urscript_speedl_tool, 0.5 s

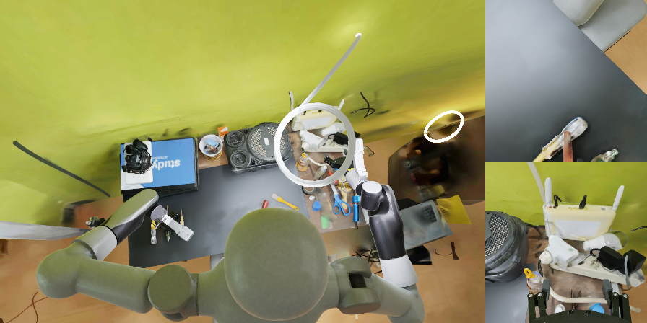R 347 1148 446, -19 57 80, 98 2 22, 69. L -311 1333 206, 14 98 -10, -54 0 -84, 23. Camera 1360, -1 94 34, 100 2 0

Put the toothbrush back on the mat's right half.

speedl(in_tool([0.000, 0.000, 0.000, 0.00, 0.00, 0.00]), a=5) # right
rq_move(0) # right
speedl(in_tool([0.001, 0.000, 0.000, 0.00, 0.00, 0.00]), a=5) # left
rq_move(184) # left
